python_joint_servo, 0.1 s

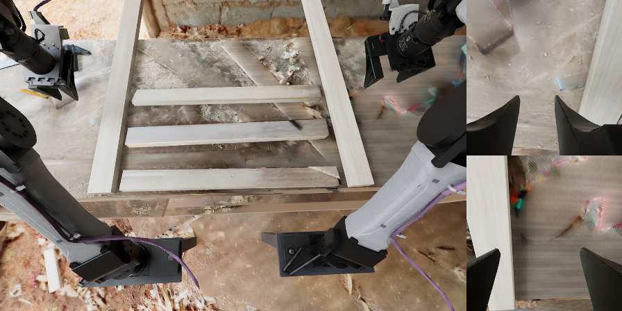R joints -23 125 114 -64 -2 -30, 417 -419 117, 27 -7 -96, 12 -99 10, 86. L joints 24 129 114 -62 0 24, 417 430 82, 20 9 -97, 0 -100 -9, 38. Camera 59 5 566, 33 -3 -94, -4 -100 2
right.servo_j([-0.401, 2.173, 1.987, -1.110, -0.043, -0.528])
right.gripper.move(0.086)
left.servo_j([0.413, 2.250, 1.992, -1.084, 0.001, 0.427])
left.gripper.move(0.038)

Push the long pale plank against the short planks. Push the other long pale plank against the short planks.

right.servo_j([-0.434, 2.236, 2.056, -1.142, -0.012, -0.487])
right.gripper.move(0.087)
